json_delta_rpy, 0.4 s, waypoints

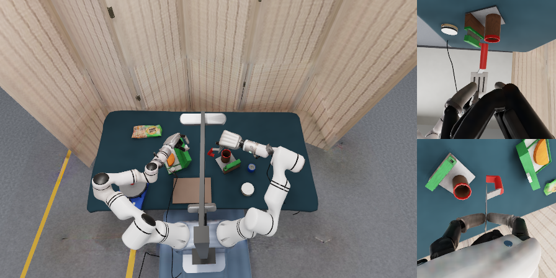R 443 -123 275, 32 22 -92, 26 92 31, 1, tips 15 98 108, 5 107 145, -8 78 94, -25 81 77, -43 76 77. L 470 69 239, -2 -92 -38, 100 1 -6, 26, tips 19 94 118, 44 117 141, 34 76 79, 51 74 70, 61 80 51. Camera -149 -3 1396, 49 -3 -87, -5 -100 1

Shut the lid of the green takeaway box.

{"right": {"position": {"x": 18.7, "y": -69.2, "z": -13.9}, "rotation": {"roll": -8.9, "pitch": -1.0, "yaw": -10.5}, "grip": 0.00, "index": {"index_x": 0.0, "index_y": -0.1, "index_z": -0.1}}, "left": {"position": {"x": 56.5, "y": -11.6, "z": -47.4}, "rotation": {"roll": 19.6, "pitch": -2.2, "yaw": -0.2}, "grip": 0.11, "thumb": {"thumb_x": -2.3, "thumb_y": 2.3, "thumb_z": -5.4}, "index": {"index_x": -0.7, "index_y": -7.4, "index_z": -2.7}}}
